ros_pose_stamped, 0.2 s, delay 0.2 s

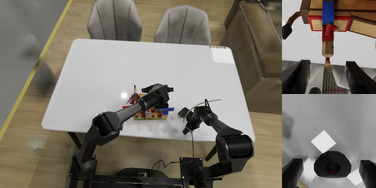R 247 -247 24, -1 0 -100, 71 -70 -1, 74. L 395 -36 184, 64 3 -77, -9 100 -3, 44. Camera -101 13 960, 51 4 -86, 7 -100 0
right_pose: {position: {x: 0.2469, y: -0.2465, z: 0.0240}, orientation: {x: -0.922, y: -0.387, z: 0.005, w: 0.002}}
right_gripper: {position: 0.0736}
left_pose: {position: {x: 0.3952, y: -0.0361, z: 0.1838}, orientation: {x: -0.045, y: 0.940, z: 0.002, w: 0.338}}
left_gripper: {position: 0.0444}

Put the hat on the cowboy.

right_pose: {position: {x: 0.2470, y: -0.2465, z: 0.0233}, orientation: {x: -0.922, y: -0.387, z: 0.004, w: 0.002}}
right_gripper: {position: 0.0191}
left_pose: {position: {x: 0.3953, y: -0.0360, z: 0.1839}, orientation: {x: -0.045, y: 0.940, z: 0.002, w: 0.339}}
left_gripper: {position: 0.0457}
